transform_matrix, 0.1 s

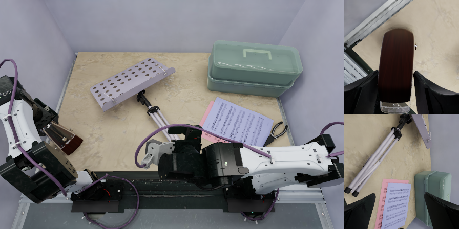R 123 -32 262, 71 36 -61, 69 -15 71, 88. L 218 482 164, 22 31 -92, 81 -58 0, 55. Camera -110 11 854, 48 -1 -88, -1 -100 1
right matrix: -0.159 0.688 0.708 0.123 0.922 -0.153 0.356 -0.032 0.354 0.709 -0.610 0.262; gripper: 0.088
left matrix: 0.540 0.812 0.222 0.218 0.750 -0.583 0.310 0.482 0.382 -0.001 -0.924 0.164; gripper: 0.055

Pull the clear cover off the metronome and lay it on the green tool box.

right matrix: -0.311 0.700 0.643 0.113 0.934 0.101 0.342 -0.011 0.174 0.707 -0.685 0.242
left matrix: 0.572 0.784 0.239 0.215 0.728 -0.620 0.293 0.456 0.378 0.007 -0.926 0.192; gripper: 0.014
